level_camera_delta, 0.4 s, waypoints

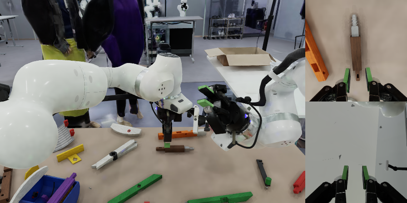R 117 223 487, -67 -64 -38, -16 62 -77, 30. L 45 522 718, 0 100 1, -2 1 -100, 32. Camera 567, -1 44 90, 100 2 0

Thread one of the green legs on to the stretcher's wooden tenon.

R498512498510496498499 L383474473500500500499
